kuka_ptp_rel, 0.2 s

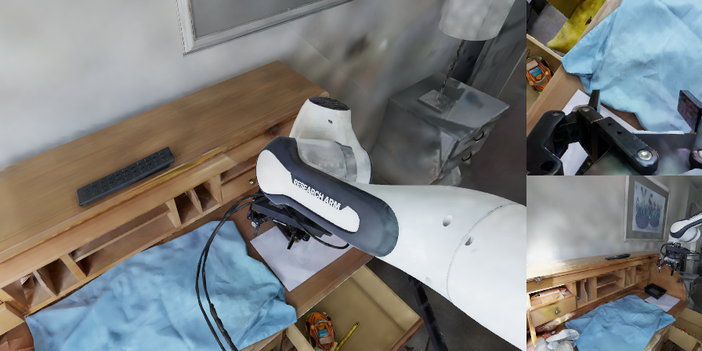R joints -5 -11 -9 -125 16 111 34, 482 -58 516, 3 30 -95, 80 56 20, 77. Camera 170 206 1171, 54 -41 -74, -61 -80 0

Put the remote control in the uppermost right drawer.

PTP_REL {A1 0.88, A2 2.55, A3 1.14, A4 7.16, A5 1.46, A6 -3.09, A7 7.12}
